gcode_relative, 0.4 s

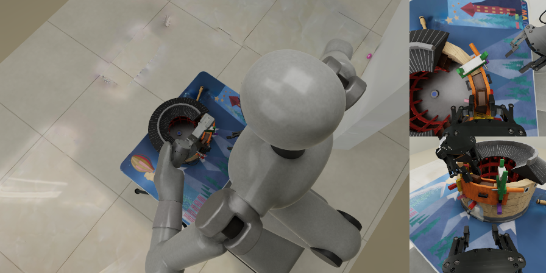R 179 -90 89, 71 62 -34, 66 -75 0, 40. L 263 -2 138, 2 -51 -86, -100 -6 2, 25. Camera 14 285 1431, 19 -23 -95, -78 -63 0

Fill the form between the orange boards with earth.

T1 G91 G1 X22.5 Y-22.2 Z1.3 A0.9 B6.0 C-7.1 S18.7
T2 G91 G1 X1.3 Y8.1 Z19.7 A-0.6 B0.3 C-0.4 S25.6
